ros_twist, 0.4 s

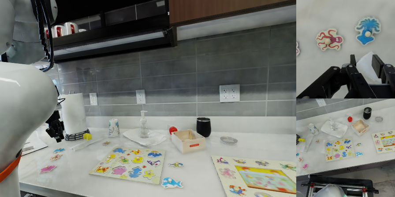R 341 459 79, 12 -12 -99, 77 64 2, 29. Camera -8 -313 352, 88 46 -11, 46 -89 -7

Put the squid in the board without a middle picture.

twist: {linear: {x: -0.005, y: 0.025, z: -0.051}, angular: {x: 0.00, y: 0.00, z: 0.18}}
gripper: {position: 0.029}
